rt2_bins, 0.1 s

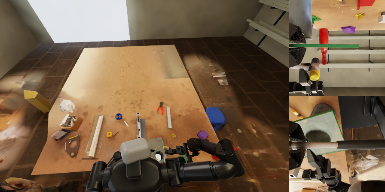R 165 -254 217, 4 75 -66, 5 66 75, 13. L 206 -148 143, 10 -100 1, -2 1 100, 5. Camera -49 -51 1307, 63 -3 -78, -6 -100 -1

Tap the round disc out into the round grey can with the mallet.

0 140 110 128 118 128 129 255 129 128 136 129 123 128 255
